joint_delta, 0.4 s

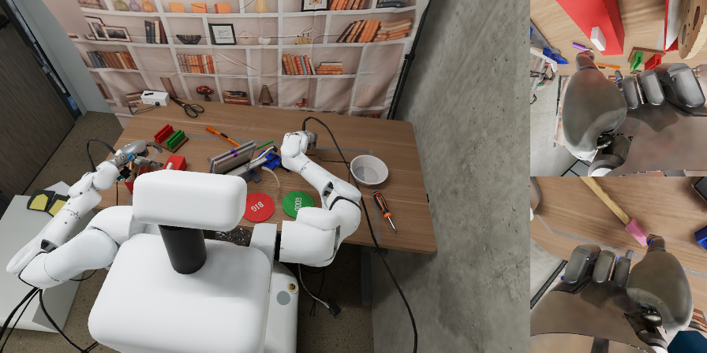R joints -9 -31 -66 -82 -36 -58 33, 687 -208 47, -3 -10 -99, -83 56 -3, 40, tips -66 -141 232, -62 -190 232, -31 -148 132, -10 -150 128, 9 -157 121. L joints 89 55 -19 -105 10 -7 -7, 500 379 135, 25 -41 -87, 94 33 11, 55, tips -65 138 219, -65 206 220, -28 156 122, -8 158 118, 12 163 109. Camera -287 -155 1106, 61 7 -79, 11 -99 0

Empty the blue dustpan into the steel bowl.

R515490493478492487524503t500500500i500500500 L436550539592476397456503t500500500i500500500
